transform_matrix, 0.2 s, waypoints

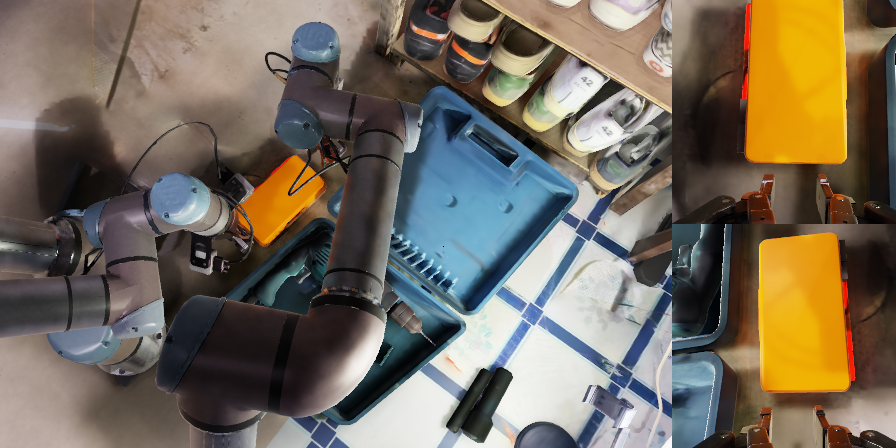R 530 239 97, -14 -13 -98, 4 99 -14, 37. L 301 249 71, 15 0 -99, -2 -100 0, 37. Camera 232 -101 1129, 20 20 -96, 70 -71 0
right matrix: -0.989 0.036 -0.140 0.530 0.055 0.990 -0.131 0.239 0.134 -0.137 -0.981 0.097; gripper: 0.037
left matrix: 0.989 -0.021 0.146 0.301 -0.020 -1.000 -0.002 0.249 0.146 -0.001 -0.989 0.071; gripper: 0.037

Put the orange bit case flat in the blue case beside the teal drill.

right matrix: -0.989 0.023 -0.144 0.532 0.042 0.990 -0.132 0.246 0.139 -0.136 -0.981 0.069
left matrix: 0.990 -0.028 0.140 0.300 -0.027 -1.000 -0.008 0.251 0.140 0.004 -0.990 0.063
